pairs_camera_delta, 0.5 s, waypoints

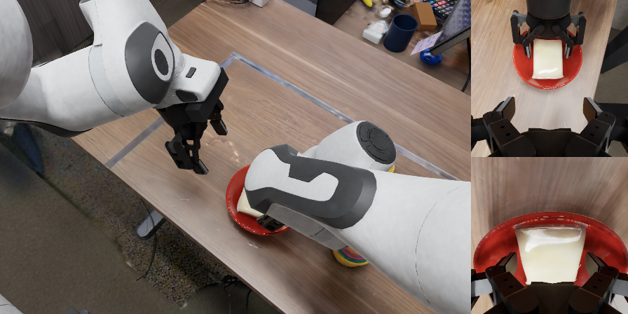R 70 94 814, -37 35 86, -36 80 -48, 85. L -43 -12 723, 38 61 69, -37 79 -49, 85. Camera 782, 1 -51 -86

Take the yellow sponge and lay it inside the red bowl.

R: position x=+21 y=-21 z=-49 | L: position x=+0 y=-1 z=+0 grip=-1
